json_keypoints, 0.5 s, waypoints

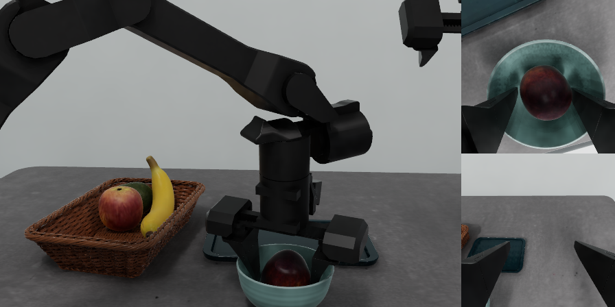R 350 -297 303, 77 3 -63, 2 -100 -2, 86. L 230 -68 41, 14 -3 -99, -37 -93 -2, 71. Camera -323 -33 332, 97 6 -23, 6 -100 0
{"right": {"points": [256.7, -300.9, 378.3, 348.5, -244.4, 303.6, 350.8, -350.4, 301.5]}, "left": {"points": [213.8, -64.6, 159.4, 213.0, -110.5, 39.6, 247.0, -26.3, 41.5]}}

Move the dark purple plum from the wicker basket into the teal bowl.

{"right": {"points": [256.7, -300.9, 378.4, 348.5, -244.4, 303.7, 350.9, -350.4, 301.6]}, "left": {"points": [213.9, -66.3, 219.9, 210.8, -119.1, 99.9, 250.6, -20.8, 102.5]}}
